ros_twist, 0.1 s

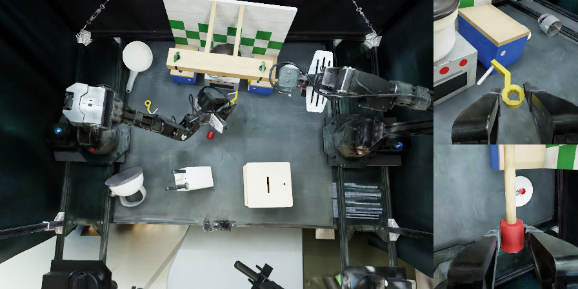R 115 -220 291, 36 12 -92, 93 -10 35, 23. L 118 -14 94, 58 -76 -29, -73 -64 24, 23. Camera -200 22 1029, 18 1 -98, 2 -100 -1

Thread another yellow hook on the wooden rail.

right_twist: {linear: {x: 0.000, y: 0.000, z: 0.000}, angular: {x: 0.00, y: 0.00, z: 0.00}}
right_gripper: {position: 0.000}
left_twist: {linear: {x: 0.022, y: 0.081, z: 0.125}, angular: {x: -0.86, y: 0.35, z: 0.27}}
left_gripper: {position: 0.000}
